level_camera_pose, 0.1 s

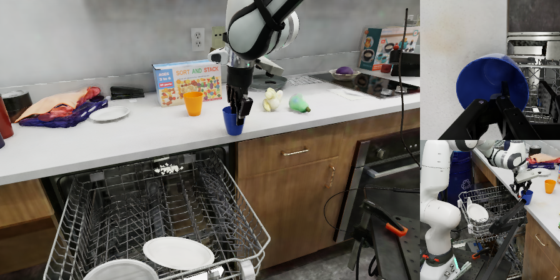R 72 296 726, -4 99 13, 30 13 -95, 41. Camera 362, -2 45 89, 100 4 0
R518574431496599513530513405041

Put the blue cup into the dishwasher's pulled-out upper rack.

R519574430496599513529513405001
